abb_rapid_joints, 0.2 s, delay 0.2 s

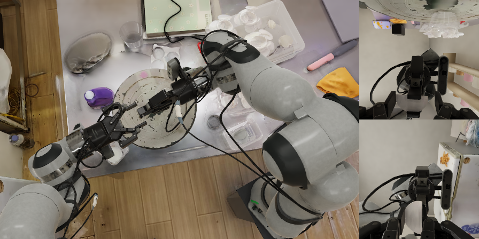R joints 25 6 -26 -143 91 86 -59, 427 -27 292, -1 100 1, 0 1 -100, 28. L joints -1 8 -6 -142 -96 93 -31, 429 -18 280, 0 -100 1, 100 0 -3, 65. Camera 143 -4 1302, 20 -11 -97, -47 -88 0
T_ROB_R: MoveAbsJ [25.3,6.4,-25.6,-142.8,90.8,86.2,-59.0], vmax, fine, tool0;
T_ROB_R: g_MoveTo 28.2;
T_ROB_L: MoveAbsJ [-0.8,7.8,-6.0,-142.4,-96.0,93.2,-31.3], vmax, fine, tool0;
T_ROB_L: g_MoveTo 65.1;

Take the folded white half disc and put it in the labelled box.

T_ROB_R: MoveAbsJ [25.0,6.6,-25.9,-142.7,90.6,86.7,-58.9], vmax, fine, tool0;
T_ROB_R: g_MoveTo 25.8;
T_ROB_L: MoveAbsJ [-0.7,8.2,-5.7,-142.3,-95.7,92.8,-31.4], vmax, fine, tool0;
